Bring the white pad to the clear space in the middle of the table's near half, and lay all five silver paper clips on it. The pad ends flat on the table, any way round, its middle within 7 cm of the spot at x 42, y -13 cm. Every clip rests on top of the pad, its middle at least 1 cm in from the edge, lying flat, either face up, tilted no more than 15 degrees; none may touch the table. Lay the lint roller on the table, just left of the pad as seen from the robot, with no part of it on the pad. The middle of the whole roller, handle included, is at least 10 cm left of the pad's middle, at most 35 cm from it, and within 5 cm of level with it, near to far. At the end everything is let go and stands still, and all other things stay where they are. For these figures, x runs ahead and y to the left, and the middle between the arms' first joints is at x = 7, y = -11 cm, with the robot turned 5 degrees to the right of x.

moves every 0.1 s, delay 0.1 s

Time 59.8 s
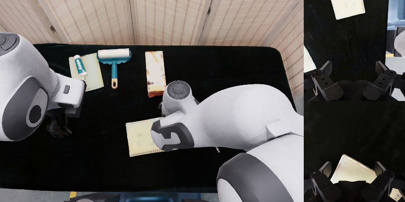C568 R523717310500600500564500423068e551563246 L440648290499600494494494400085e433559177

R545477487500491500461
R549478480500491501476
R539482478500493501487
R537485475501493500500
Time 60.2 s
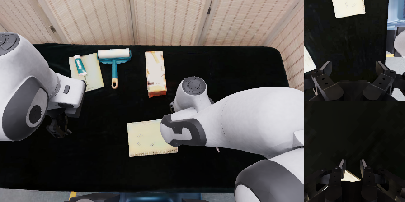C568 R536712309500600499570500429029e555560241 L440648290499600494494494400085e433559177

R537487474501492500500
R540488473501491500500
R534489477501493500500
R537490478501493500500
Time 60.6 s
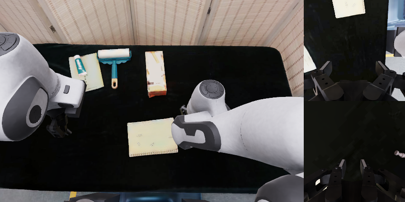C568 R547710304500600499575499434029e558558236 L440648290499600494494494400085e433559177

R539490478502492500500
R543491476502491500500
R537492479502493500500
R539492478502493499500
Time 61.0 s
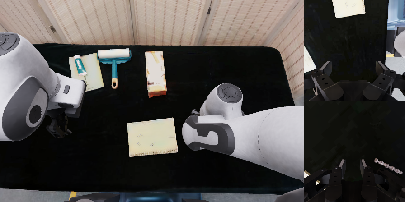C568 R558708300499600498580500440029e561556231 L440648290499600494494494400085e433559177

R540493478502492499500
R544493477502491499500
R537494479502493499500
R538494479502493500500
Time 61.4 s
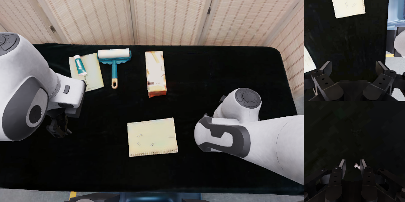C568 R570707296500600498585499447029e563555228 L440648290499600494494494400085e433559177

R538495478503492500500
R542495477503491500500
R535496479503493499500
R537496479502493499500
